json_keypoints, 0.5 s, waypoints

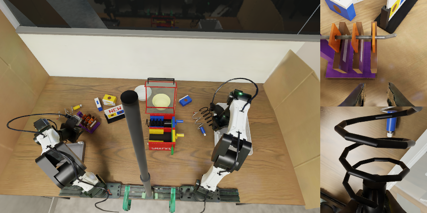R 297 -328 182, -6 19 -98, 43 -88 -20, 20. L 287 393 123, 63 -33 -71, -46 -89 0, 24. Camera -112 -36 1008, 54 0 -84, 3 -100 2
{"right": {"points": [303.6, -351.5, 299.6, 288.3, -310.8, 186.0, 305.5, -346.1, 178.1]}, "left": {"points": [212.0, 432.7, 207.7, 276.9, 374.0, 122.8, 297.2, 412.7, 122.8]}}

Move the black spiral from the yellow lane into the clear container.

{"right": {"points": [316.9, -461.0, 242.6, 319.5, -418.6, 130.0, 318.3, -437.8, 124.5]}, "left": {"points": [212.0, 432.7, 207.7, 276.8, 373.8, 122.8, 297.3, 412.9, 122.8]}}
